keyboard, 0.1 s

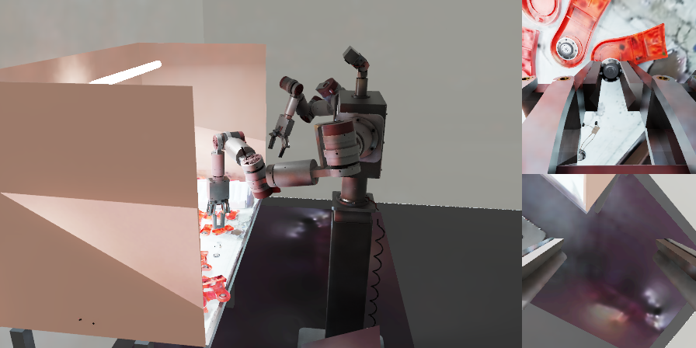R 70 709 2251, -31 95 5, -50 -20 84, 82. L -170 819 1655, -3 100 6, 93 0 37, 19. Camera 863, 0 34 94, 100 0 0

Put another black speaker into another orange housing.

L> a1 f4 w4 x13
